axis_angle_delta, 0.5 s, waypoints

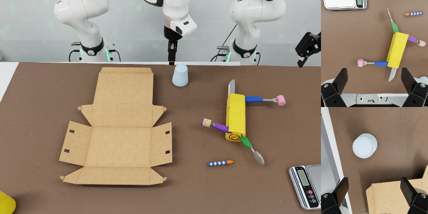R 273 8 174, 0 -1 -100, 100 -9 0, 88. L 534 405 385, 3 -3 -100, 3 -100 3, 87. Camera 1064 -33 896, -59 -1 -81, -1 100 0

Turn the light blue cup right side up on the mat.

right position: -2.3 4.3 -3.1; rotation: 0.05 0.01 1.00 9.5
